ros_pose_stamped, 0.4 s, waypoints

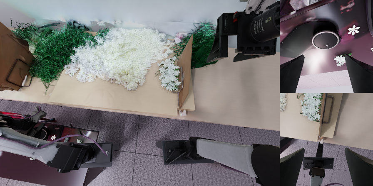R 279 -271 319, 48 1 -88, 3 -100 0, 87. L 116 694 -191, 2 0 -100, -48 -88 -1, 87. Camera 52 2 564, 41 -3 -91, -3 -100 2
right_pose: {position: {x: 0.2787, y: -0.2707, z: 0.3187}, orientation: {x: -0.969, y: -0.014, z: -0.248, w: 0.004}}
right_gripper: {position: 0.0870}
left_pose: {position: {x: 0.1158, y: 0.6939, z: -0.1913}, orientation: {x: -0.969, y: 0.246, z: -0.008, w: 0.003}}
left_gripper: {position: 0.0870}

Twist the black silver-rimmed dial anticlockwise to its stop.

left_pose: {position: {x: 0.1047, y: 0.7008, z: -0.2535}, orientation: {x: -0.970, y: 0.244, z: -0.008, w: 0.013}}
